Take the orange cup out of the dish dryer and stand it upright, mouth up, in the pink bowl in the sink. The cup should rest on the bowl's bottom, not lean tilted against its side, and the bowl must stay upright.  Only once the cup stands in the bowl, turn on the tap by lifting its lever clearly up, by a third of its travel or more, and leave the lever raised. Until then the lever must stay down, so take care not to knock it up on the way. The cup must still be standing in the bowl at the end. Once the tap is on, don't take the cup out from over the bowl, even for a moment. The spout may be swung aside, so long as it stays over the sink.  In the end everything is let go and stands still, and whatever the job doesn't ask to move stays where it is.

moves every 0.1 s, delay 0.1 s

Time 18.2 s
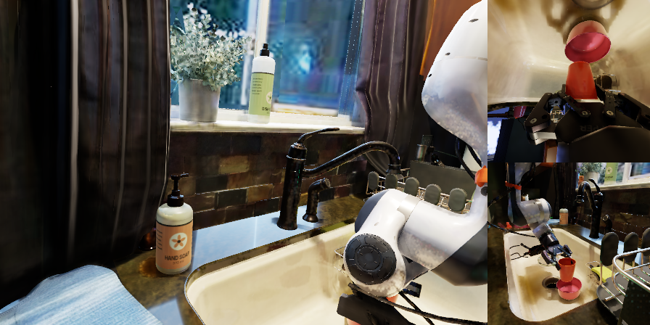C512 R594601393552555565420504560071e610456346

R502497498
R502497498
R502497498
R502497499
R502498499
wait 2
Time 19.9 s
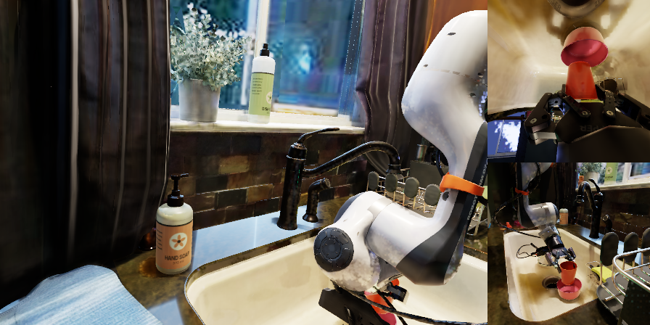C512 R593608395562557554433502574071e604462347

R495532502500501497490
R497527503e472524491
R499523504e476520492
R500521504
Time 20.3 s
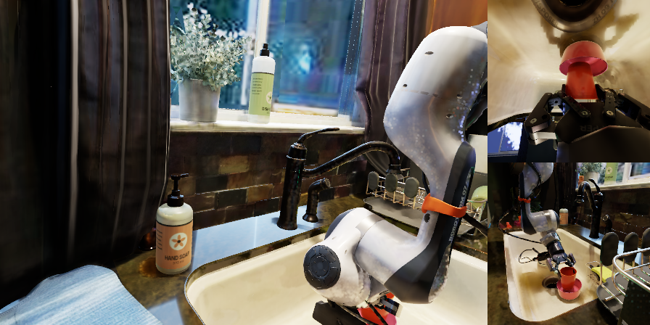C512 R591615395563556553434503575071e595468344

R500519503
R501520502
R502521502e484520497
R502521502e483519495
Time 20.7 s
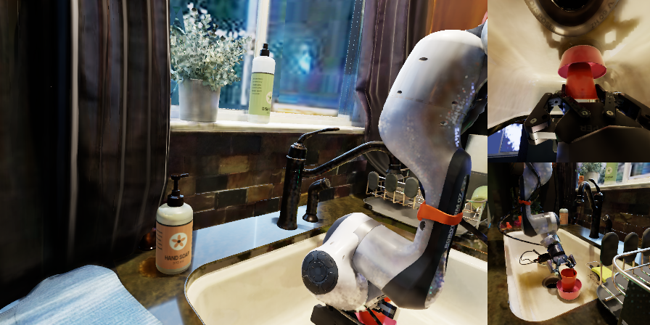C512 R591617395563556554434503575071e591470342

R502517502
R501514501500500497490
R502513501
R503512502
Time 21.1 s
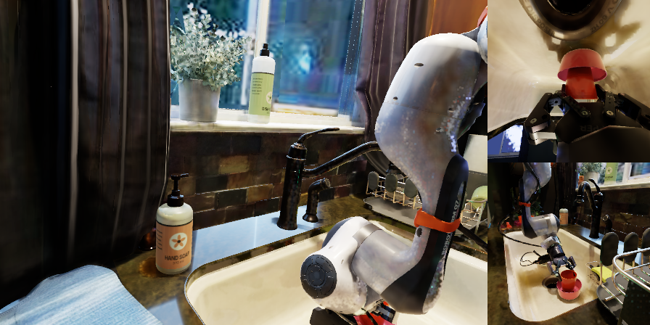C512 R591619395563556554434502575071e589471340

R503512502
R504511502
R503512502
R503512501
R503512501
R503512501
R503512501
R503512501
R503510501
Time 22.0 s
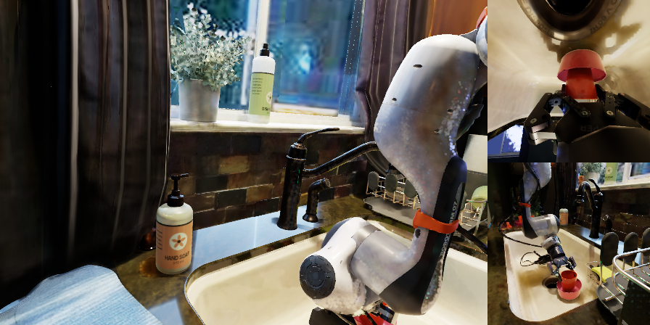C512 R591620395564556553435502576071e588472340

R503507502
R502503502
R501499502
R501497502
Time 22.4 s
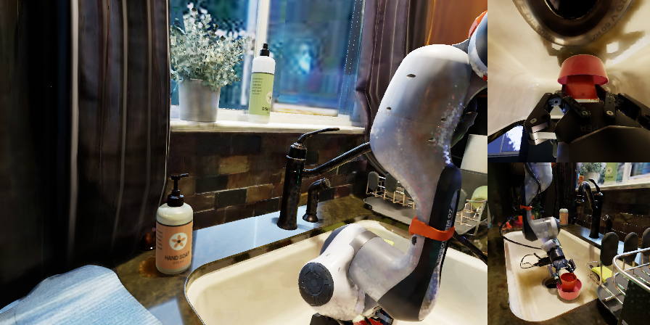C512 R591623395564555553435503576071e587475341

R501497501
R502497501
R502497501
R502497501
R502497501
R502497501
R502497501
R501499501
R501501501
R500501501500500500514
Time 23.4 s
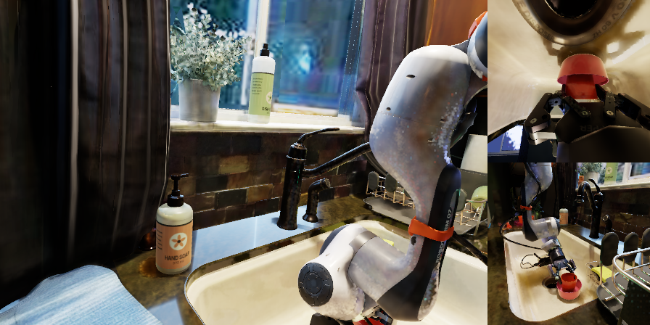C512 R591623396565555553435504576071e587475341

R500501501500500500513e497501497
R500501501500500500513e497501497
R500501501500499500506
R498502500
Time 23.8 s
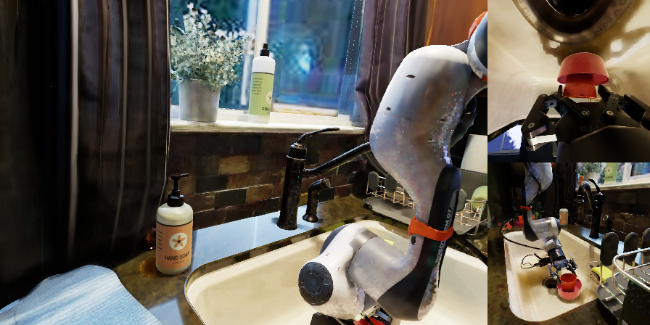C512 R592622396565554553435504576085e587475341

R497502499
R497503498
R497503498
R498503498
R498503499
R498503499
R497498492
R495492486
R486480478
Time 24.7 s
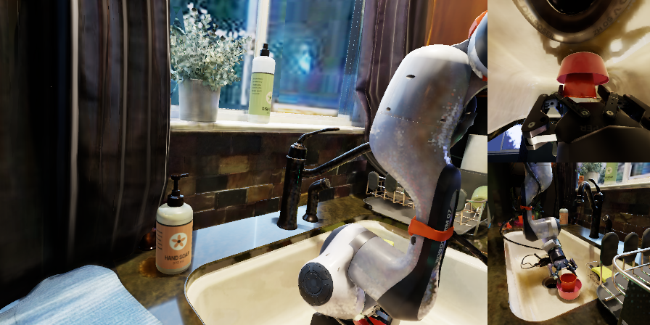C512 R592622396565554553435504576083e587474340

R478468472e499474470
R473455470499498500505e504464463
R471445470500496500505
R477433476499489501500
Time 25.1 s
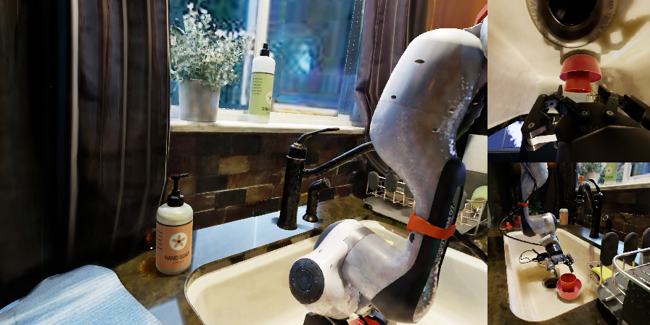C512 R585617390565555553434504575087e586470334

R485425481498483502500
R493419485497478502483
R496414488497475503483
R497413487497472504468
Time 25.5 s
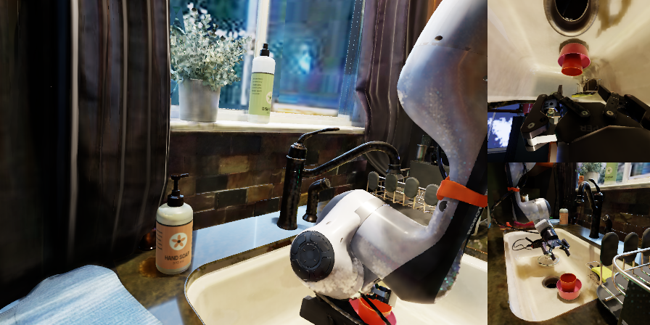C512 R577598386556555561424505565081e594456324

R496414485496471505477
R494416484495470505467
R493417485495470505476
R492418488496470505470
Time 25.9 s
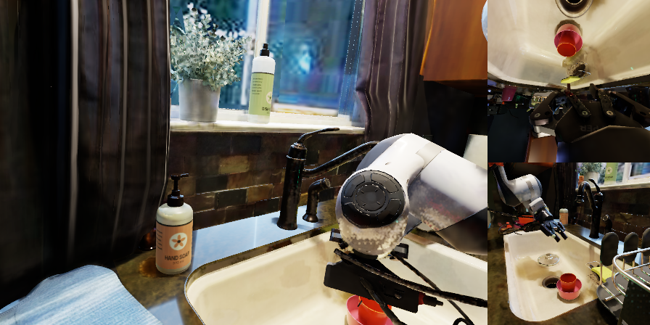C512 R574577385541558571412506546050e611440316

R491419492496470505479
R491421499497471505481
R491423505497471505490
R489425510497472504485
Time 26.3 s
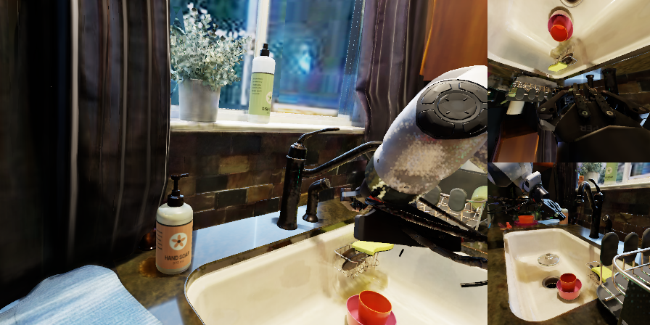C512 R568550384516563576402504517017e640431303

R488426513497472504492
R487433517498474504488
R486439519498476504495
R489459518499482503500
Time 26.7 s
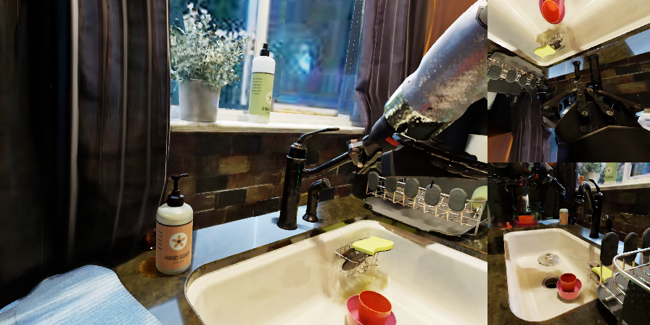C512 R563528390495565575400501492002e660431297

R490475515499487502500
R492489511499491501500
R491496508499494501500
R492498507499495501500
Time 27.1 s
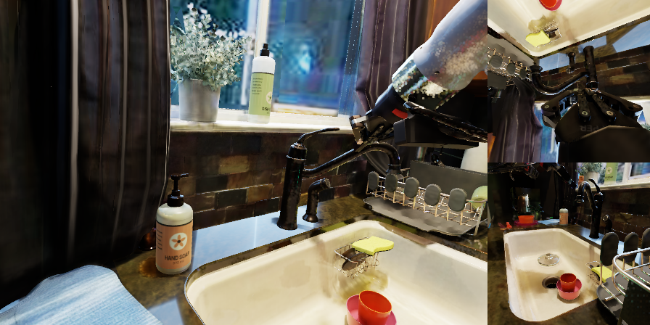C512 R562519395485566574402500481001e666433295

R491499508499495501500
R491499509499496501500
R491499510499496501500
R492500507499496501500
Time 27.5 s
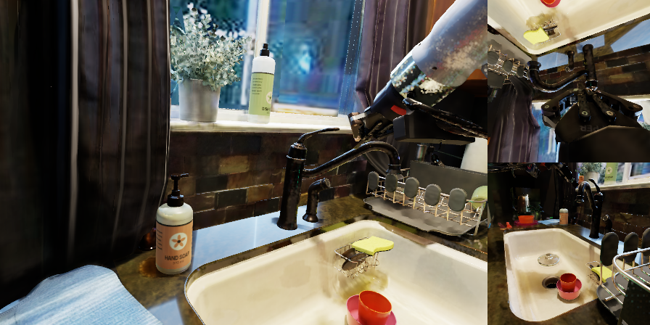C512 R561518397484566573402500478001e666433296

R493501505499497501500
R494502502
R494502501
R494502501
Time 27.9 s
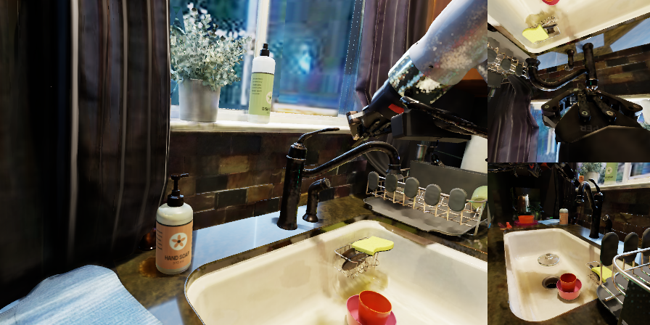C512 R561518399483566573403500477001e665432297

R494502501
R494502501
R495502501
R497502501
hold
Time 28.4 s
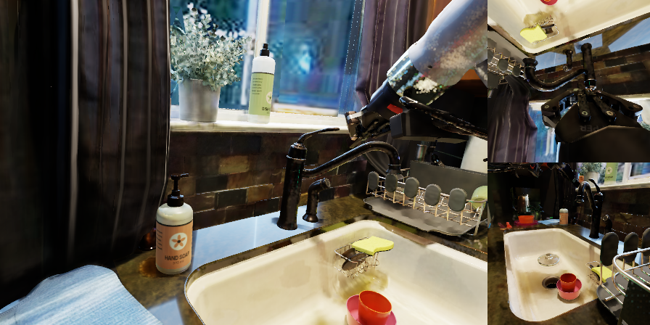C512 R560518399482566572403499476001e664432297

hold
hold
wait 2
R496500514
R492502528
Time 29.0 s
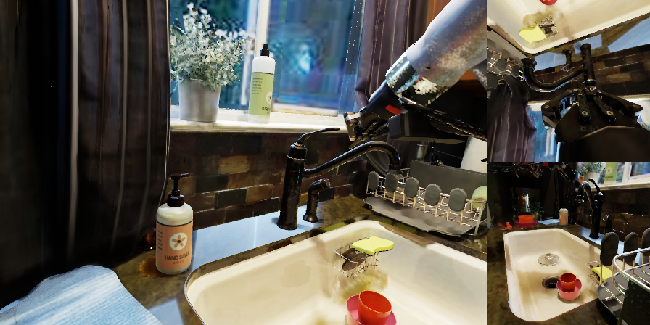C512 R559519399481567572403499476001e663432298

R491502530
R488500531
R484497529
R481490523
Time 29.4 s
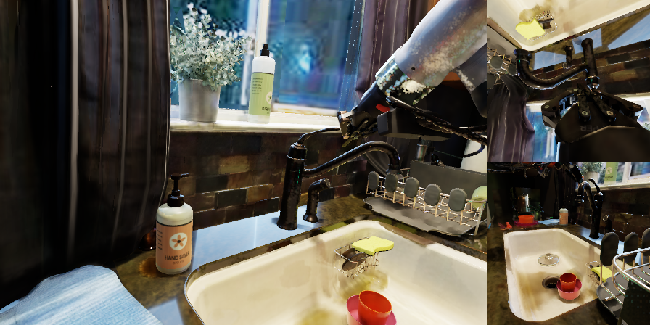C512 R558518406481567572403498476001e659431300

R479486518
R478484513
R477483511
R476481511
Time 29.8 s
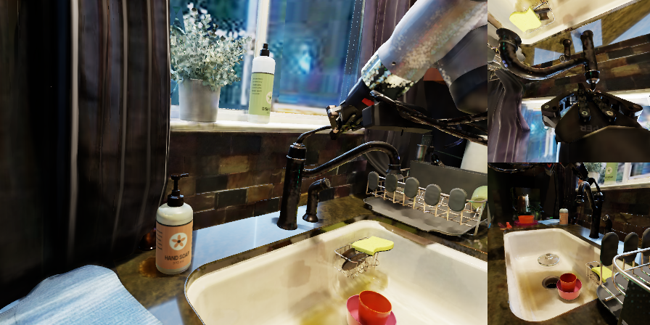C512 R553515412481567572403499475001e653431304

R476481512
R480485510
R485489507
R490493504
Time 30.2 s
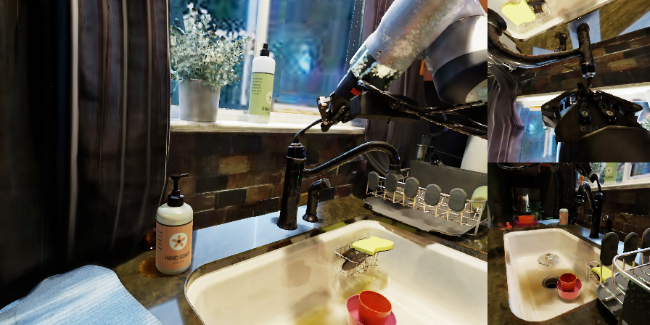C512 R548511415480567572403498474001e650431306

R494495502
R495495501
R496495501
R501492486
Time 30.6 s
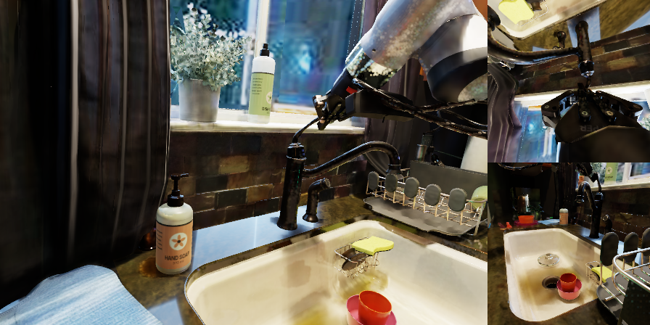C512 R546511416480566572403498474001e648431306

R506489472
R510486460
R514485452
R518488450
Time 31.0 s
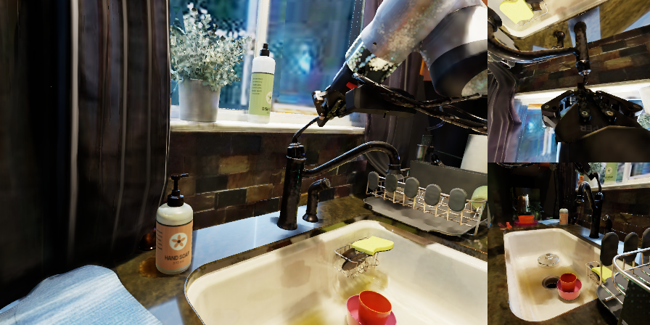C512 R545508412480566573403499474001e651431305

R521492454
R521495460
R519498466
R516500473
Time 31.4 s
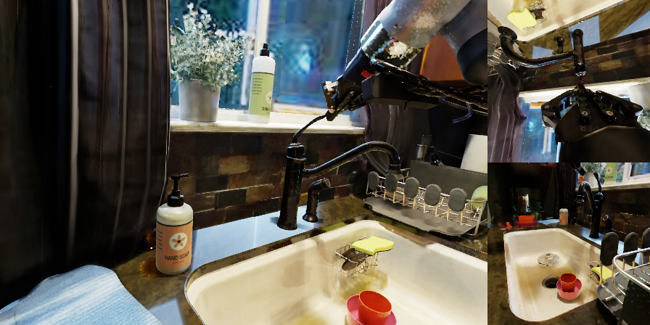C512 R547504402480566573404499474001e659431300

R514501476499502500540
R513501478499502500540
R512501479500502500540
R512501479500502499540
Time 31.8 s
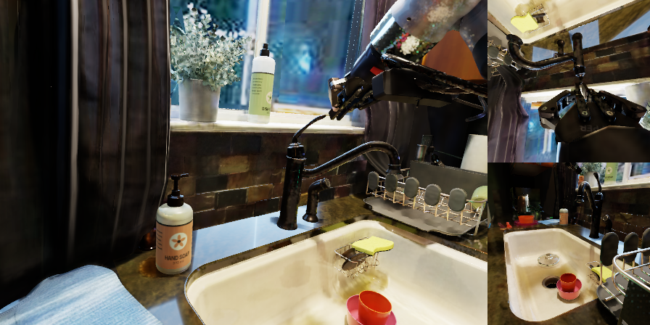C512 R548503398479566572404499474012e662432298

R512501479499502499540
R512501479499502500540
R512501482499502500540e514504489
R511502485500502500540e512503489
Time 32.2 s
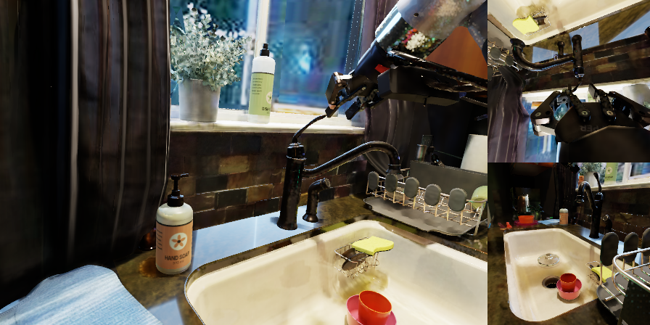C512 R549503396479566572404499473046e664432297

R511502488500502499534
R512503491500503499526
R512503493500503499517
R512503493500503499509
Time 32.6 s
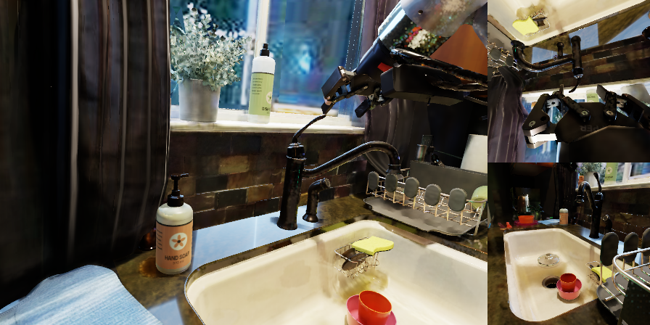C512 R549503394479566572404499473084e665432296

R512503493
R511503492
R511503492
R511503492
R511503493
R511503493
R510502493
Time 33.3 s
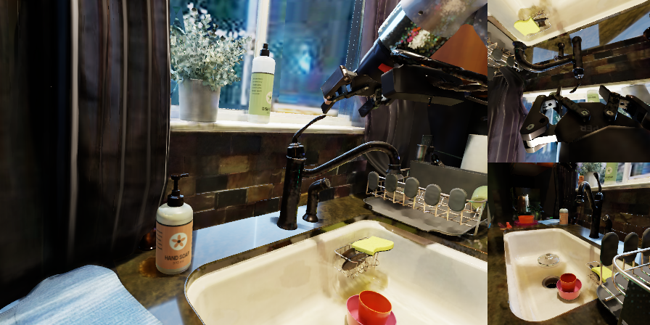C512 R550503393480566572404499474088e665432296

R509501494
R508501495
R507501495
R507501495
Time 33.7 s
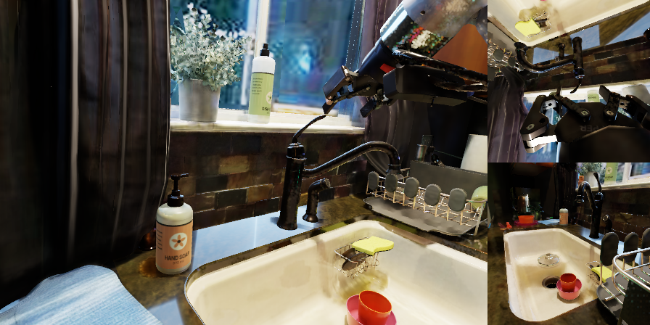C512 R550503393480566572403499474088e666433296

R507501495
R507501495
R507501495
R507501495
R506501496
R505501497
R503501499
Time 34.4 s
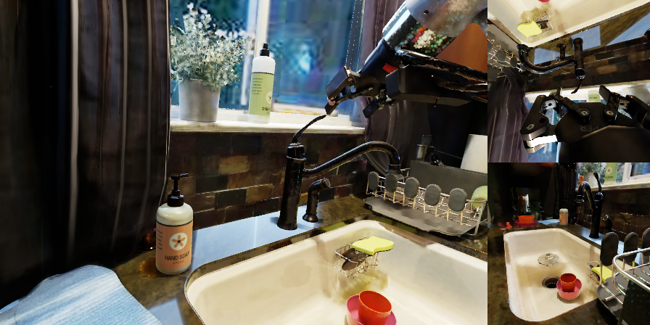C512 R551503392481566573403500475088e667433295

hold
hold
hold
hold
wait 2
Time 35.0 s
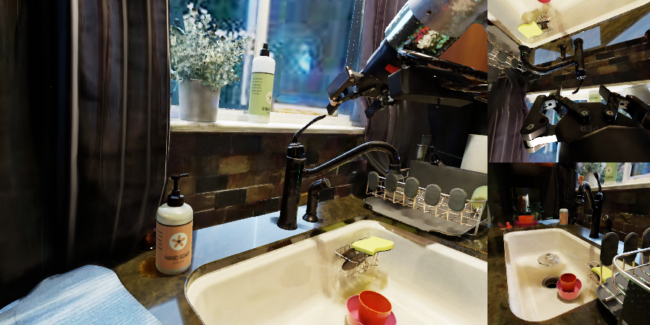C512 R552503392481566573403499475088e667433295

hold
hold
hold
hold
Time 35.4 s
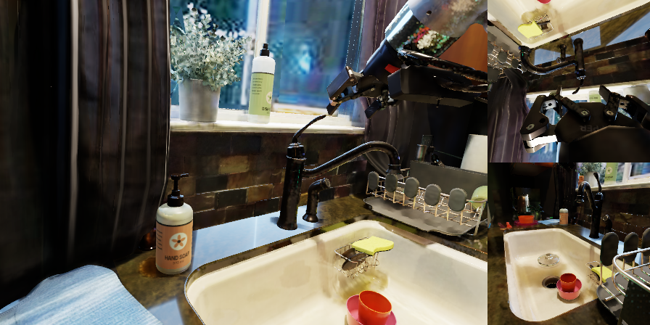C512 R552503392481566573403499475088e667433294

hold
hold
hold
hold
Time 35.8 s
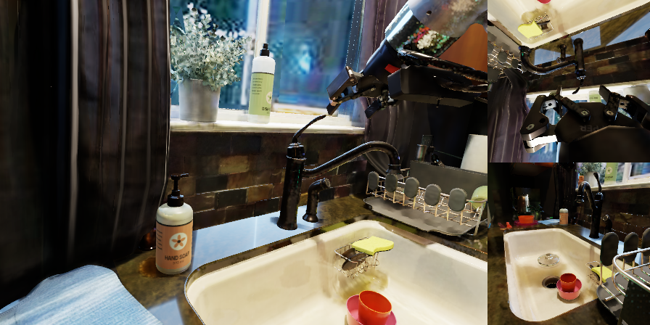C512 R552503392481566573403499476088e667433294

done
